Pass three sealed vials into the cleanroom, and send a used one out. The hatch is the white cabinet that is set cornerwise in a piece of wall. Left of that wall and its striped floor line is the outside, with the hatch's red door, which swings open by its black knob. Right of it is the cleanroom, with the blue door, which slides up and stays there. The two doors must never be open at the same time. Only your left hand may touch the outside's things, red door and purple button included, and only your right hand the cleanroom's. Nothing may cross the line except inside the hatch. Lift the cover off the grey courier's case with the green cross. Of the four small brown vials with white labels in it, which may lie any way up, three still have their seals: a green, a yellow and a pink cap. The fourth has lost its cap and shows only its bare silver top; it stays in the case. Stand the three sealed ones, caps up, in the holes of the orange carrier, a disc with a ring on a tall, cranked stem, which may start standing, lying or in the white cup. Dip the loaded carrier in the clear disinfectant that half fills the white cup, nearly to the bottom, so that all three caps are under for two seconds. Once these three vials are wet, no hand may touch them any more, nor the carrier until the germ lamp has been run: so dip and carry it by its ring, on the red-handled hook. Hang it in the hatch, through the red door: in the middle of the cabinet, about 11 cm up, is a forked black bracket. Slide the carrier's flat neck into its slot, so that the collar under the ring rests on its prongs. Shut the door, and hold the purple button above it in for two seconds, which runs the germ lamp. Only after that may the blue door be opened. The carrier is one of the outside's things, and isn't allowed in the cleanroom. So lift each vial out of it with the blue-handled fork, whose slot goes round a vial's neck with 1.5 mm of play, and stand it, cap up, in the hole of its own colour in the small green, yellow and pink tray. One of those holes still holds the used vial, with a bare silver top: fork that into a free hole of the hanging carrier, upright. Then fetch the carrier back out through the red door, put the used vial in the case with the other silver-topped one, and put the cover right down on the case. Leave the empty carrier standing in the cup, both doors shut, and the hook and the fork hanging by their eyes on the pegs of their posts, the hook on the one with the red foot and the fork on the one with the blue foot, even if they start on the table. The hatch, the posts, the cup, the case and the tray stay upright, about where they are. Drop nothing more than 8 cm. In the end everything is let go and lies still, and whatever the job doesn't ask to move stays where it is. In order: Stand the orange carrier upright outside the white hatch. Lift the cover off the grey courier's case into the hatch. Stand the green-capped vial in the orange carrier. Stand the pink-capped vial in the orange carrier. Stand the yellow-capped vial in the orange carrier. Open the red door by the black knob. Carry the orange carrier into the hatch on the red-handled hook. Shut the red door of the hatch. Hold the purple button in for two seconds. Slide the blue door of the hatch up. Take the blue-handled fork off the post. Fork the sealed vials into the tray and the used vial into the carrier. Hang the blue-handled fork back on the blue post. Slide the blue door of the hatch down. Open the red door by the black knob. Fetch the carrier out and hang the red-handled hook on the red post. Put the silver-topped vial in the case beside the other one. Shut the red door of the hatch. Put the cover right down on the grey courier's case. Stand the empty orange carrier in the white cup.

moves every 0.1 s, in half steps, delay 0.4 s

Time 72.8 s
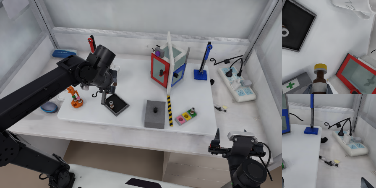C551 R580656326520512597596480482088 L474631370515583554517444581015

L524500489524526530490
L514512497524524530490
L507520505524524532490
L499524508526524532490
L494526511526526530490
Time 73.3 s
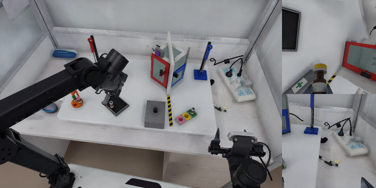C551 R580656326520512597596480482088 L481628366512578562544440567015

L488530514526524530490
L487532517526524530490
L487534519526524532490
L487532519526524532490
L488532521526522532490
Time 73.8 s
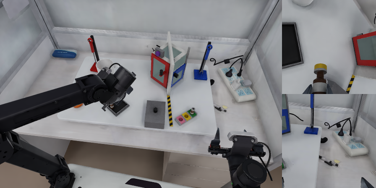C551 R580656326520512597596480482088 L482638364508570571570446546015

L485532519526520532490
L485534519527520534490
L485536519525520534490
L488532521524518532490
L491526518521514527490
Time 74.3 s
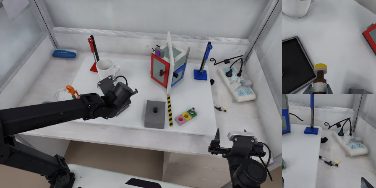C551 R580656326520512597596480482088 L479651366506561579589461523015

L493516516518510521490
L494502513515506514490
L494502511512504510490
L494504511512504510490
L494508509510504512490
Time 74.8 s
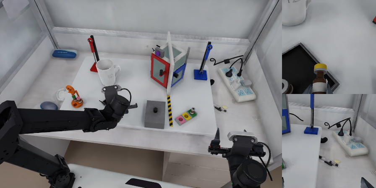C551 R580656326520512597596480482088 L475663367506551586598482504015

L496504509510504510490
L496502509510502508490
L494502509510502508490
L493502507510502508490
L495498507507502507490
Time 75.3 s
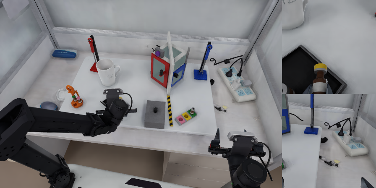C551 R580656326520512597596480482088 L474667368506547588600491498015

L497494507505500503490
L499492506
L499492504
L499492504
L499492504
